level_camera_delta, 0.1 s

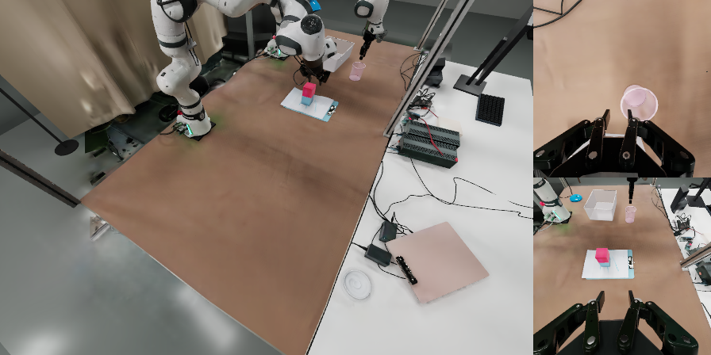R 231 589 969, 25 85 46, 87 1 -49, 52. L 671 762 1557, 2 100 2, -57 3 -82, 39. Camera 898, -1 82 57, 100 1 0

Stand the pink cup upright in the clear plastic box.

R500500500500500500501 L502509492498500503501
